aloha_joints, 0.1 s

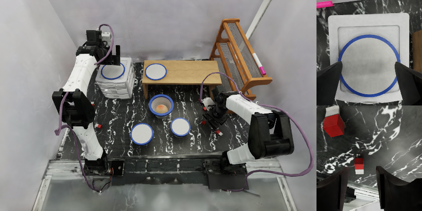R joints 7 86 49 -50 0 -32, 215 -298 51, 4 1 -100, 62 -78 2, 46. L joints -1 114 112 -41 3 2, 527 285 234, 73 -6 -68, -8 -100 0, 88. Camera -122 11 846, 51 2 -86, 0 -100 -2
[-0.019, 1.988, 1.961, -0.718, 0.049, 0.029, 0.97, 0.127, 1.509, 0.855, -0.881, -0.003, -0.562, 0.51]

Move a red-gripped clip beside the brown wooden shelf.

[-0.022, 1.986, 1.949, -0.714, 0.046, 0.026, 0.97, 0.134, 1.531, 0.857, -0.951, 0.032, -0.546, 0.51]
